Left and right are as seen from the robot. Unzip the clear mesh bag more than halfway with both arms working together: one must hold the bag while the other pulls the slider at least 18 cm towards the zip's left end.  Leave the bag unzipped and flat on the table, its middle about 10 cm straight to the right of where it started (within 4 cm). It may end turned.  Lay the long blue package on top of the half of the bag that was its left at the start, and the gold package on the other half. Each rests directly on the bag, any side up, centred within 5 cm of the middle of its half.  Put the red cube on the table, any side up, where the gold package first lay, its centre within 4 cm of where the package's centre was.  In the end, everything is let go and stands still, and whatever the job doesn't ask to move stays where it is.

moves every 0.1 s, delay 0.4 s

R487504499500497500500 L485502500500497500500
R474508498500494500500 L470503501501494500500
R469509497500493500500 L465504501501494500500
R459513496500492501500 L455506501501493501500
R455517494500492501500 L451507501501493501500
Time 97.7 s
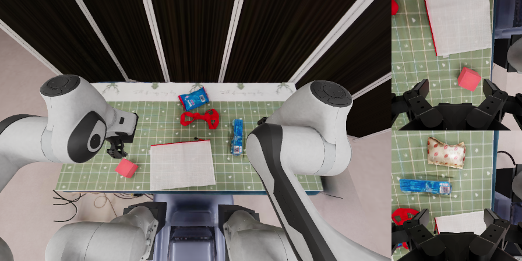C569 R559645289499600499494499400085e554560171 L433648291499600494495494400085e429559177

R452519494500492502500 L448509501501492502500
R460518494500494501500 L457509501500494501500
R460518494499494501500 L456511501500494501500
R458518494499494502500 L455512502499494502500
R454520495499493502500 L449513502499493502500
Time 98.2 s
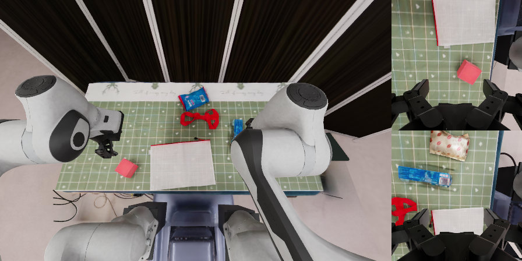C569 R548646289500600500504500400085e555560171 L422648292501600496505496400085e430559177

R461518496499494502500 L457511502499494502500
R459519496498494501500 L455510503499494501500
R458520495498494501500 L452509504499494502500
R453521495498493501500 L447509505499493502500
R460519496498494501500 L455509504498495502500
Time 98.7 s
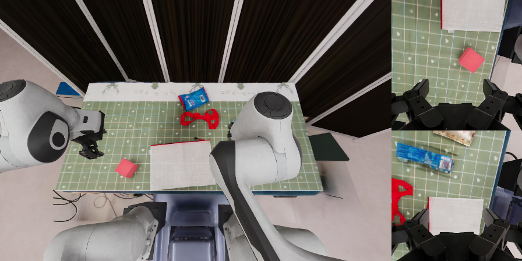C569 R534650287500600501515501401085e557560172 L407650291501600498515497401085e431558179

R458519495498494501500 L453509504498494501500
R457518496497494502500 L451510504498494502500
R452519496497493502500 L446510504499493502500
R459516497497495501500 L454509502498495502500
R456516497497494501500 L453509502498494502500
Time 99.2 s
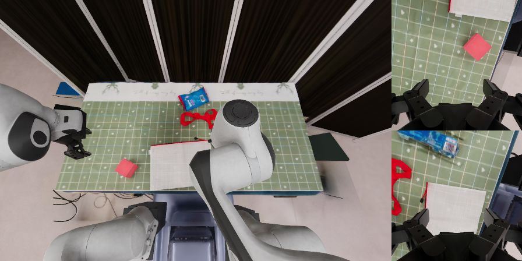C569 R521655286501600502525501403085e557558176 L392651292502600499524499403085e431556184

R454516497497494501500 L451509502498494502500
R450517497497493502500 L446510503498493502500
R457515497497495501500 L453510502498495502500
R456516496497494501500 L452510502498494501500
R454517496497494501500 L451511502498494501500
